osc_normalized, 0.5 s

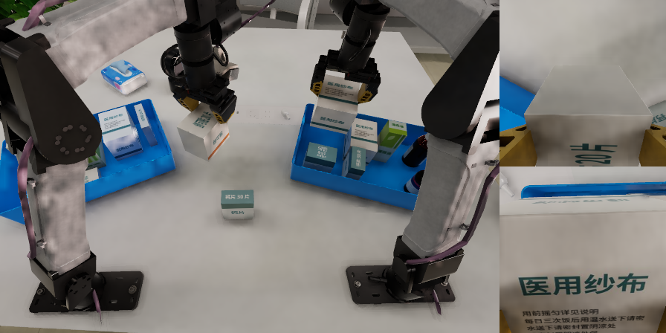R 381 -225 174, 3 0 -100, -31 -95 -1, 84. L 327 78 171, 2 -1 -100, -48 -87 0, 64. Camera -82 -1 540, 58 -2 -82, -2 -100 1

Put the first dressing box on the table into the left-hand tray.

[-0.100, 0.376, 0.001, 0.006, -0.021, 0.121, 0.10, 0.010, 0.269, 0.037, 0.018, 0.010, -0.255, 0.50]
